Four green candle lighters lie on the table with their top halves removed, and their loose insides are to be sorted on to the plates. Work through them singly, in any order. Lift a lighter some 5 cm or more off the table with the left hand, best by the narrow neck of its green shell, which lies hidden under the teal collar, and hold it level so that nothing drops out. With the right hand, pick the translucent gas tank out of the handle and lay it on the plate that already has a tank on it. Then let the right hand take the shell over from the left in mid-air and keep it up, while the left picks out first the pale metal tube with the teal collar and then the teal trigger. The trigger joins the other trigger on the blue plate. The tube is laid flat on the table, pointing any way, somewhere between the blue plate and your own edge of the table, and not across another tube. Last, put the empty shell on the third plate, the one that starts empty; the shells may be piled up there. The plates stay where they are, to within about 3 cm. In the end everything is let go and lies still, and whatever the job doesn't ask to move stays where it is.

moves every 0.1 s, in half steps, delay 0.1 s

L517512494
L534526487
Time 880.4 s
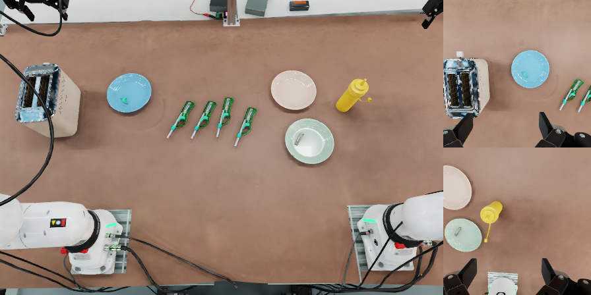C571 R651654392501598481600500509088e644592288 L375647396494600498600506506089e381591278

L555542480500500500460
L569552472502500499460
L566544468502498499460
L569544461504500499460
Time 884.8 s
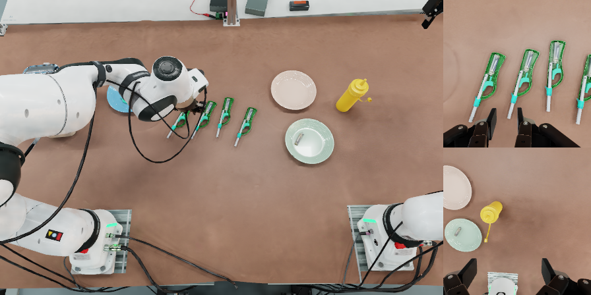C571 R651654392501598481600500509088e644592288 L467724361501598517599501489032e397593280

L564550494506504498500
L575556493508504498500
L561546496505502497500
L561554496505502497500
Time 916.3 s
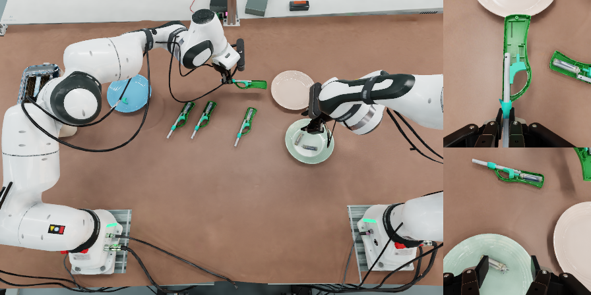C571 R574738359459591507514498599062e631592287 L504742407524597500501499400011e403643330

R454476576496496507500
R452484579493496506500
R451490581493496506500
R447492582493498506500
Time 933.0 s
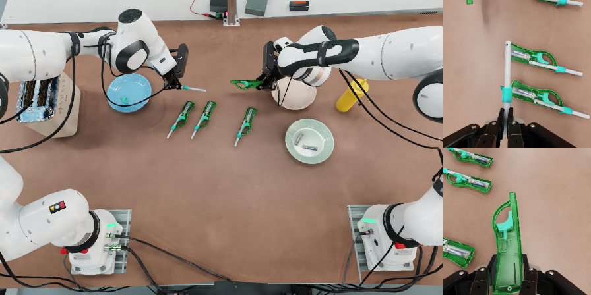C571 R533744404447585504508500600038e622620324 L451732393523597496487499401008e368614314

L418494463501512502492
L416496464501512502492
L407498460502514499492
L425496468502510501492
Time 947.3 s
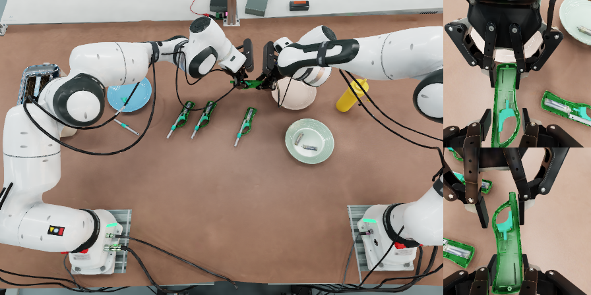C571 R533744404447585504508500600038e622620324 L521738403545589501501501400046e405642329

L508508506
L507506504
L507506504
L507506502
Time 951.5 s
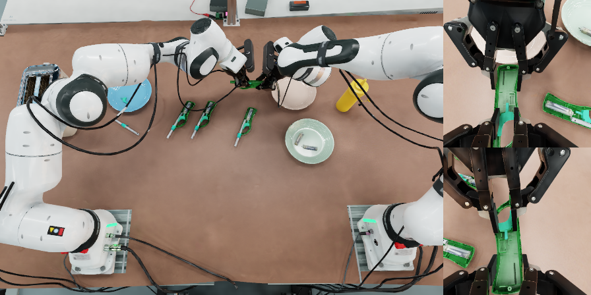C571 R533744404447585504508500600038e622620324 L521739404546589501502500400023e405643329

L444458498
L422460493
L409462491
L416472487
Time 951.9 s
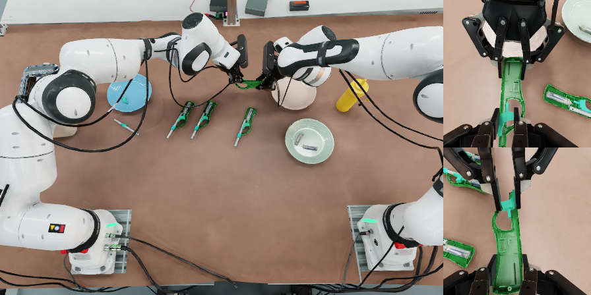C571 R533744404447585504508500600038e622620324 L514734405546589502503501400023e400638329

L415478485498510499490
L417480484497516497490
L415480485497518495490
L438484485497516495490
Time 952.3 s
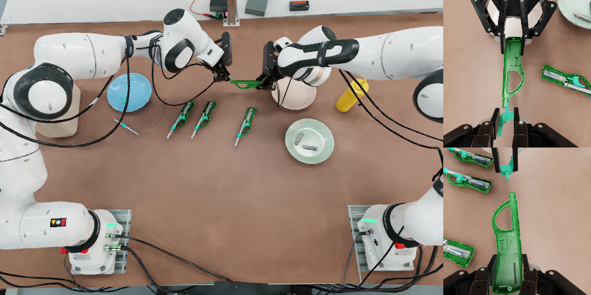C571 R533744404447585504508500600038e622620324 L498732405545589501500501400023e388631328

L434484486497518495490
L432484485497520497490
L424484485497522497490
L441482487497518497490
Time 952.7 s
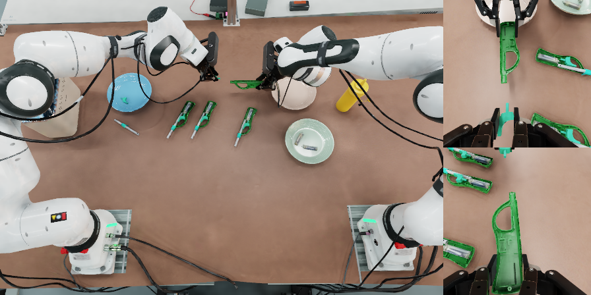C571 R533744404447585504508500600038e622620324 L488731405545589498494501400023e381629327

L435484488497520495490
L433484489497520495490
L423484489497524495490
L440484493497518495490
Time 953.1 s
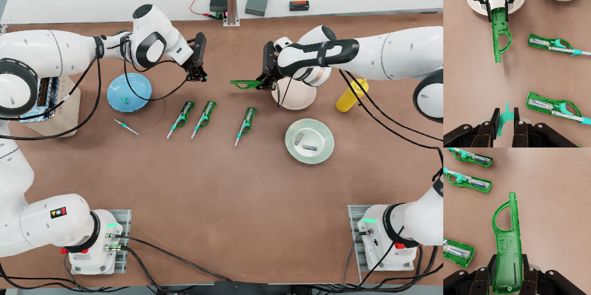C571 R533744404447585504508500600038e622620324 L476731404545589494487500401023e373628326

L436484494498518494490
L434484492498520494490
L425486491498524494490
L442484492498518494490
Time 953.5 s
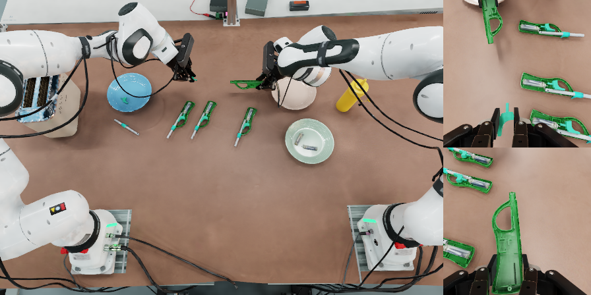C571 R533744404447585504508500600038e622620324 L464732403544589490479500402023e366627324

L439484495498518492490
L436486494498520492490
L426488494498524492490
L445486496498518492490
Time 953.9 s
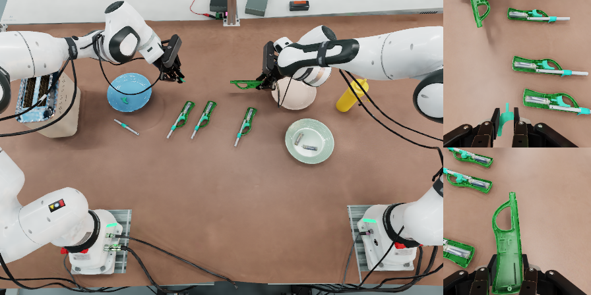C571 R533744404447585504508500600038e622620324 L452733403543589486471499404023e360627322

R508498500 L442486499498518492490
R519494501500498500490 L441490497498520492490
R527492501 L431492497498522492490
R525492500500496500490 L449490501499518490490
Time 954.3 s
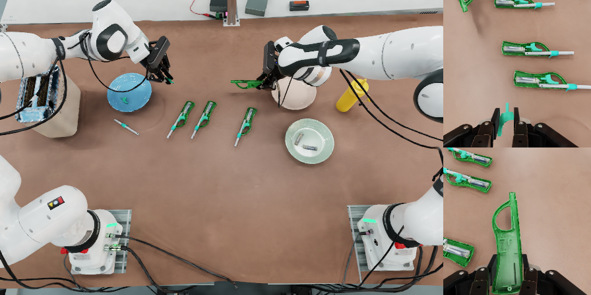C571 R534744404447585504508500600038e623620324 L440734402542589482464498407023e355627320

R534488497500484500490 L443492504499518490490
R543486497500476500490 L439496504499520490490
R553484499502468499490 L431502504499524490490
R544486501502474499490 L448500507499520490490
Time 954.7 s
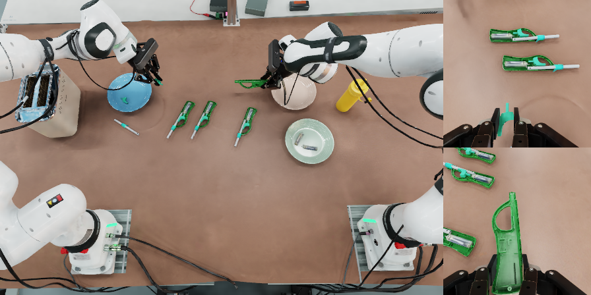C571 R539742405447585501503501600038e626618324 L429735401541589479457498410023e350627318

R544488503502472499490 L443506513499520490490
R545488505502470499490 L440512516499520490490
R549488506502464501490 L430518516499522490490
R536490511502472501490 L447516520500518492490
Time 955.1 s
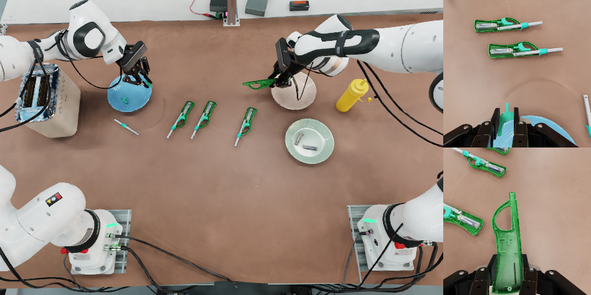C571 R547741404449586494490501600038e630617325 L418737399539588475450497413023e347627317

R541490516502470501490 L443522521499520490490
R544492518502468501490 L441528519499520490490
R548494518502464501490 L433534520499524490490
R536498520503472503490 L452526521501518489490
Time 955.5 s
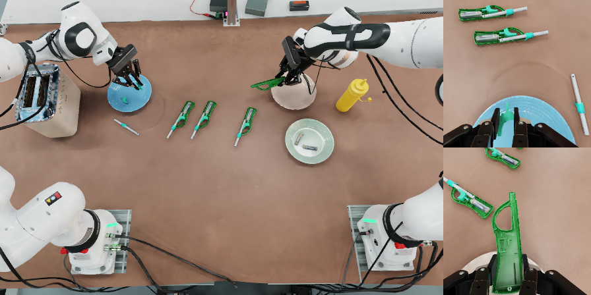C571 R555740405451586487476501597038e634617325 L407740399537588471444497417023e344629317

R543504524503468503490 L452534521501514489490
R552512526502462501490 L452542521502512491490
R546516525501464502490 L458540519500512492490
R556526533501460502490 L463548518500510492490
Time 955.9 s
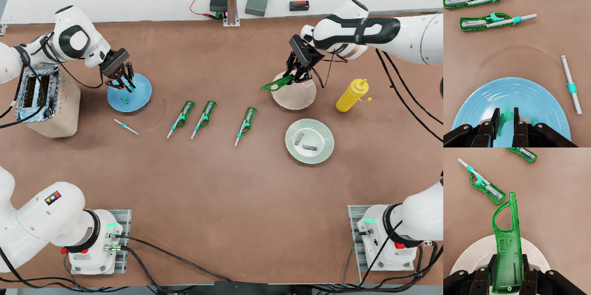C571 R564739405454587480462501592038e637618326 L398746399537588469440498420023e341633317

R563536535501454504490 L470554520500508492490
R543534532501464504490 L484542519500506492490
R538546534501464504490 L495538520502506491490
R531554531501462504490 L502530522502506493490
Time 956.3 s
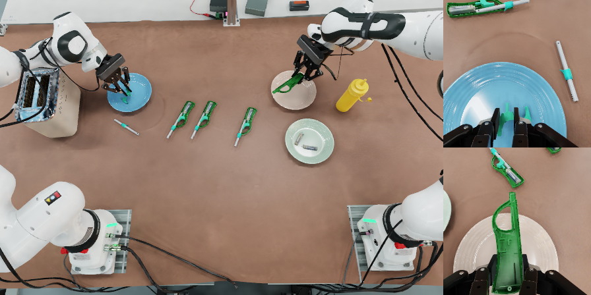C571 R574741408459587472446501584038e639622330 L392752399537587468439497421023e339637318

R527554526501462504490 L504526524502506493490
R517556527501470504490 L507518525504506493490
R508552525501478504490 L507514527504506493490
R503548520501482504490 L509510527505506495490
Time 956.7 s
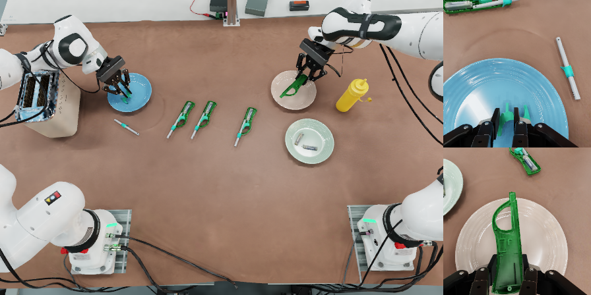C571 R579748409464587466434501575038e640628334 L392755398537587467438497421023e338639319

R500540516501486504490 L508508525505504495490
R498534515501488504490 L508508525503504495490
R496530516502490501490 L508508525503504495514
R495530514502490501490 L507508521503504495511
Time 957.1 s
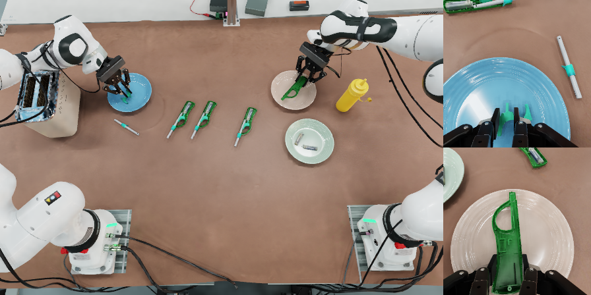C571 R580752410465587465431501572038e641632336 L392755399538587468438498422023e338639319

R495532514502492501490 L506508515501504496511
R493530512501492502490 L502506508499502498507
R493526514501494502490
R491522515502494501490 L497498497
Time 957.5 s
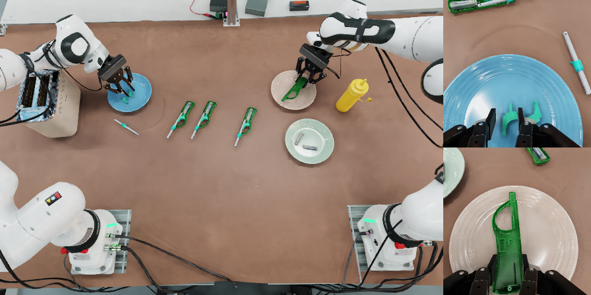C571 R581754410465587464430501571038e641634337 L393757402539587469437500422034e339642320

R491518515502494501490 L497494495
R491516513502494501490 L497494495
R491516513502494501490 L499494496
R492514510502494501490 L499494496
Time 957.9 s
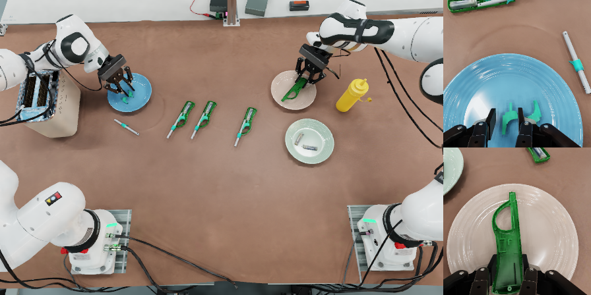C571 R581755411465587464430501571038e640635337 L393757402539586468437500423034e339642321

R494512508 L499494496
R497506503 L499494496
L499494496
R502496499 L499494496
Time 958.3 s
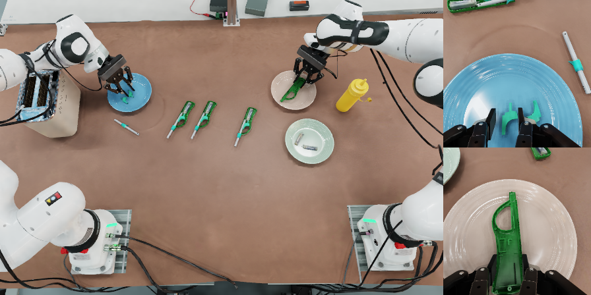C571 R580758412466587464428500569038e639637338 L393757402539586468437500423034e339642321

R502494499 L499496496
R501494498 L499498496
R499496496 L501500496
R499496496 L501500496
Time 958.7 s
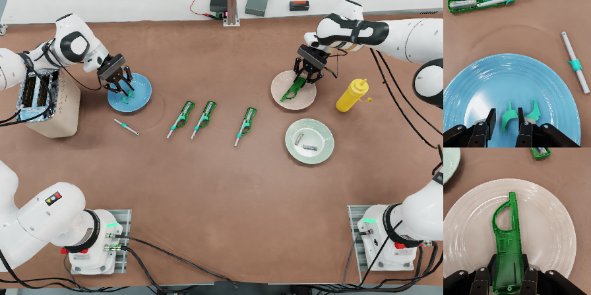C571 R580757412466587464428500569038e639637338 L392756402539587468437500423034e339642321

R499496496 L501502496
R501496496
R501496496
R499496496
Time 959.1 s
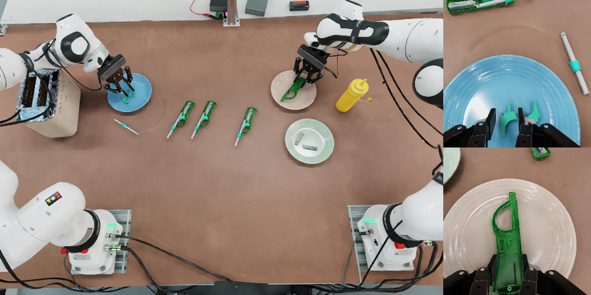C571 R580757412466587464428500569038e639637338 L393756401538586468436499423034e339642320

R499496496
R499496496
R499496496
R501496496
R501496496
R501498496
R499498496
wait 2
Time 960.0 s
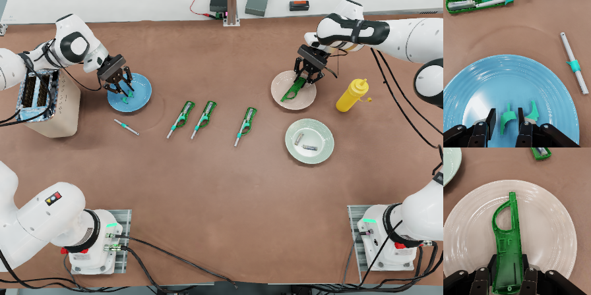C571 R580757412466587464428500569038e639637338 L392756401538586468436499423034e339642320

hold
hold
hold
R499502502500500500514 L508478498
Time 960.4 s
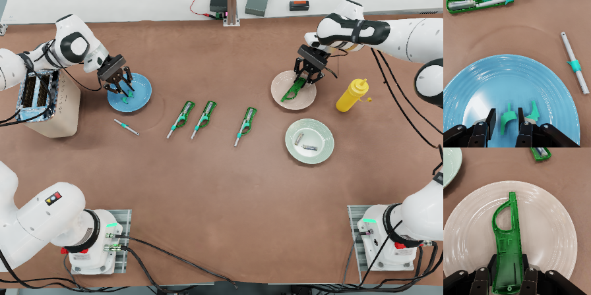C571 R580757411465587464428500569038e639637338 L393756401539586468436500423034e339641320

R499502502500500500514 L515458494
R499502502500500500514 L537440482
R499502502500500500512 L556430471
L561434464
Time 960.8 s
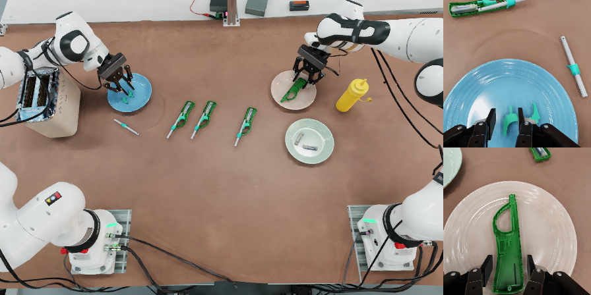C571 R580757411465587464428500569051e639637338 L395752401538587468436500423034e340639319

R501486502 L570444459498488499500
R501470502 L575452456498478501500
R501460502 L570462459498474501500
R502438499 L573466454498468501500
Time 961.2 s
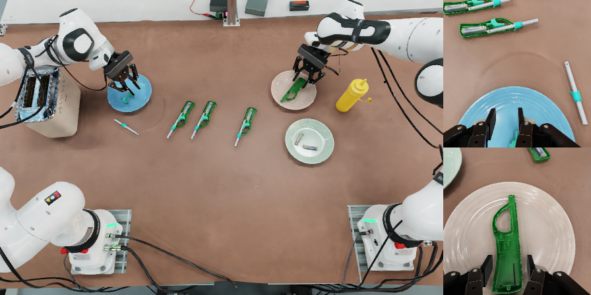C571 R580755412465587464428499569051e639635337 L406745396538588471442498418034e341630316

R501420498 L577466453499462502500
R503424495 L568470460499466502500
R503426495 L571470457497464505500
R504430493 L576470458497462505500
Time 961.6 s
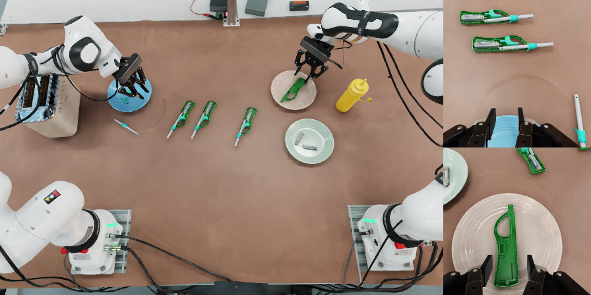C571 R579745413465587465427498569051e640632335 L415743390541588477455497411034e343624312

R504444491 L570472465499466504500
R504464491 L573472464499464504500
R504482491 L575472464499462504500
R504496493 L569474470499464504500
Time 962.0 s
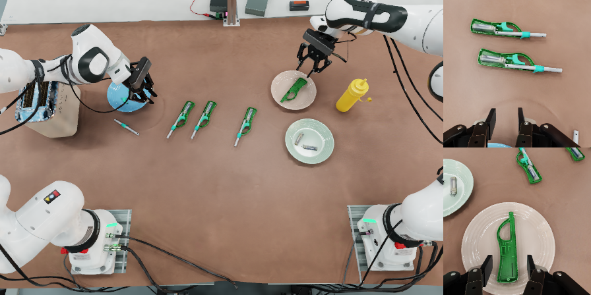C571 R579737413465587465427498568051e640628333 L427741383543589484475495403034e348617309

R502502493 L574476468500464506500
R503500495 L581478469500462506500
L576478474500466506500
L582480473500466506500
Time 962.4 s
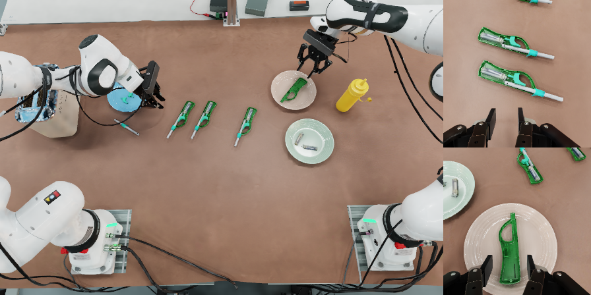C571 R580737412465587464428500569051e640627333 L436740378543590490492493401034e353612306

L584480472500462508500
L577480478500466508500
L580482475500464508500
L583482476500462508500
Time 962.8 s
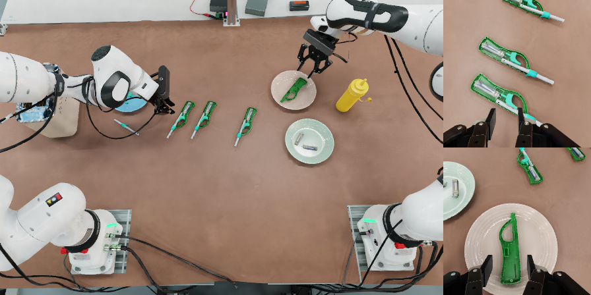C571 R580737412465587464428500569051e640627333 L447739372541591496510491401034e362607305

L574484483502466508500
L579486479502466508500
L585486478502462508500
L578486482502466508500
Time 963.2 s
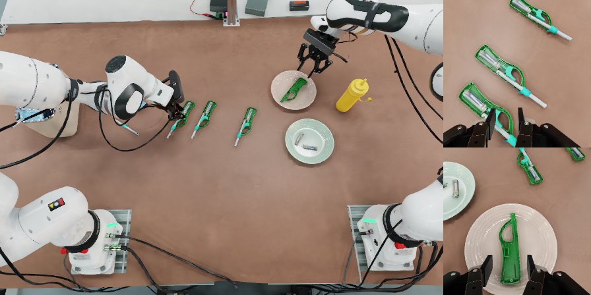C571 R580737412465587464428500569051e640627333 L457739367538592503528491405034e373603302

L585486478502464508500
L589488475502462508500
L581488479502466506500
L586490473502466506500
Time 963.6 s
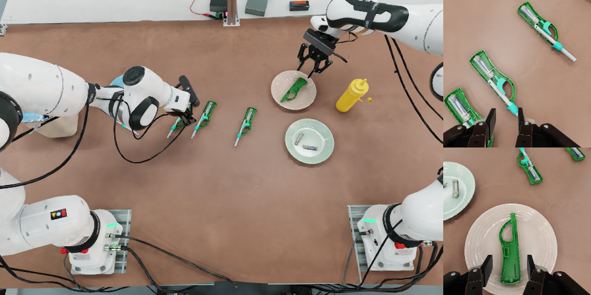C571 R580737412465587464428500569051e640627333 L468740362533594509547492412034e386601299

L590492472500464506500
L581492477500468506500
L591496476500468506500
L597498475500466506500
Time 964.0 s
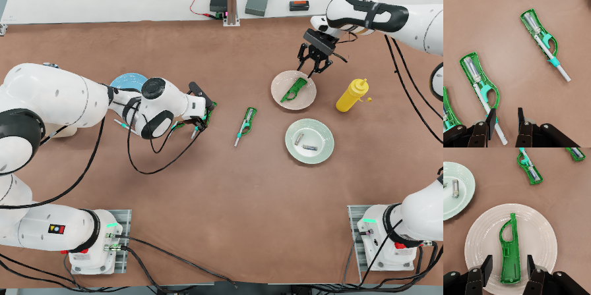C571 R580737412465587464428500569051e640627333 L478740357528595514563493423034e397600294

L588504479500470506500
L592510474500468506500
L594516473498466509500
L583522478496470509500
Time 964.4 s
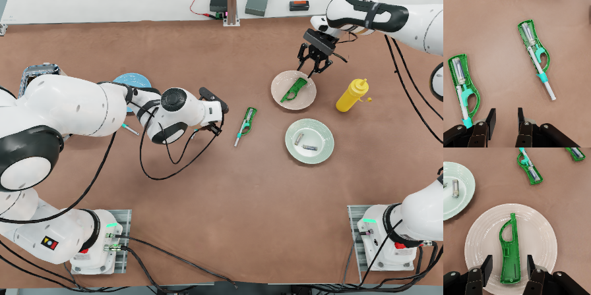C571 R580737412465587464428500569051e640627333 L489740352524595520576494436034e407600290

L588530479497470511500
L585538484497472511500
L579544488499474511500
L570542492499480511500
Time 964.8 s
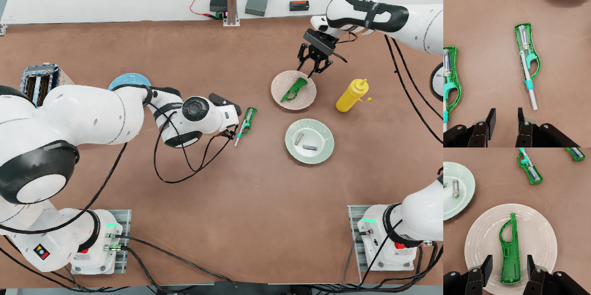C571 R580737412465587464428500569051e640627333 L498740347518596521587495450034e414602287

L560544499499484511500
L549544504500486508500
L543542507500488508500
L536540505500490508500
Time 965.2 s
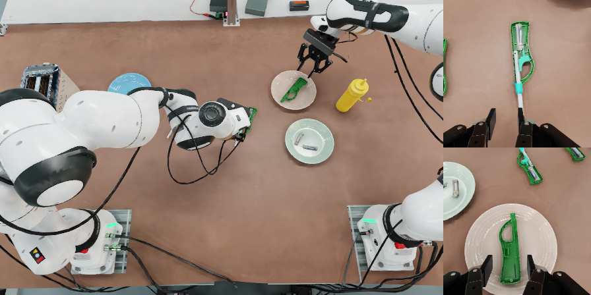C571 R580737412465587464428500569051e640627333 L505744346514597522591496460034e420605287

L536538503501492510500
L536536503501494510500
L535534501503494510500
L535534501502494508500
